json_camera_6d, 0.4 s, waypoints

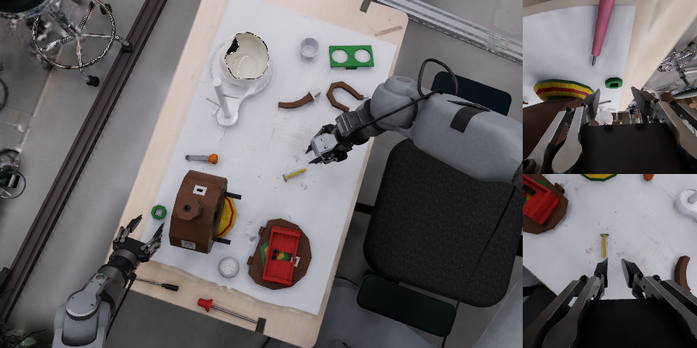R 126 -44 991, -44 29 85, -37 -92 12, 27. L -283 122 991, 24 -57 79, -94 -33 4, 56. Camera 1037, 1 -13 -99
{"right": {"position": [0.126, -0.044, 0.991], "rotation": [-0.819, 0.261, -0.511, -0.368, -0.922, 0.120], "gripper": 0.027}, "left": {"position": [-0.283, 0.122, 0.991], "rotation": [-0.240, 0.751, 0.616, -0.942, -0.334, 0.041], "gripper": 0.056}}

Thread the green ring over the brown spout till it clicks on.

{"right": {"position": [0.188, -0.172, 1.003], "rotation": [-0.899, 0.389, -0.202, -0.413, -0.906, 0.096], "gripper": 0.028}, "left": {"position": [-0.283, 0.122, 0.991], "rotation": [-0.240, 0.752, 0.615, -0.942, -0.334, 0.041], "gripper": 0.056}}
